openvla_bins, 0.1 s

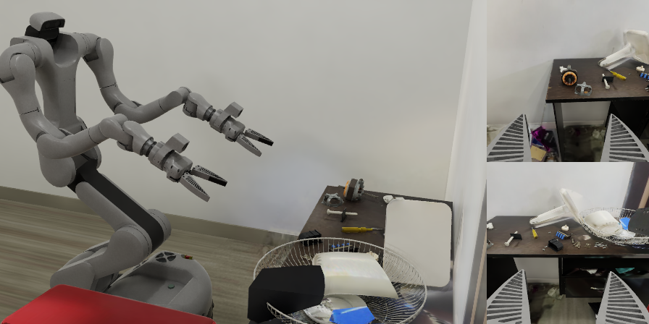R -88 89 1705, 83 52 -17, -38 31 -87, 119. L 83 -54 2093, 83 53 -17, -39 33 -86, 119. Base. Camera 820, 0 -94 -34

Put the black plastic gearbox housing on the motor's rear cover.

128 129 128 128 128 128 253 128 128 128 128 128 128 252 129 128 127
